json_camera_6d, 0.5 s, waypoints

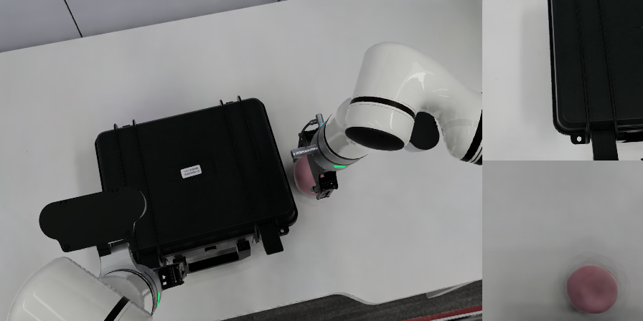R 106 9 766, -6 18 98, 25 95 -16, 61. L -118 152 665, -6 12 99, 97 -23 9, 53. Camera 842, 0 -39 -92
{"right": {"position": [0.106, 0.009, 0.766], "rotation": [0.965, -0.240, 0.101, 0.254, 0.955, -0.155], "gripper": 0.061}, "left": {"position": [-0.118, 0.152, 0.665], "rotation": [-0.242, -0.965, 0.102, 0.969, -0.234, 0.085], "gripper": 0.053}}

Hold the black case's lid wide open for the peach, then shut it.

{"right": {"position": [0.127, 0.019, 0.837], "rotation": [0.966, -0.238, 0.100, 0.252, 0.955, -0.158], "gripper": 0.061}, "left": {"position": [-0.119, 0.163, 0.700], "rotation": [-0.248, -0.963, 0.109, 0.966, -0.238, 0.097], "gripper": 0.052}}
